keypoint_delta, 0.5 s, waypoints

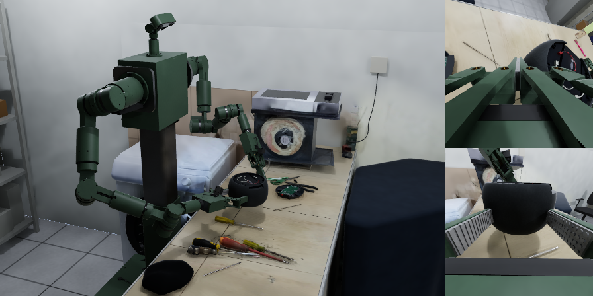R 61 794 1631, 66 18 73, 74 0 -67, 85. L 173 781 1750, 29 72 -64, -57 -41 -71, 0. Camera 920, 0 34 94, 100 0 0

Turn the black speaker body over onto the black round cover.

R504500502497490502497507503 L501499501498499499498499498
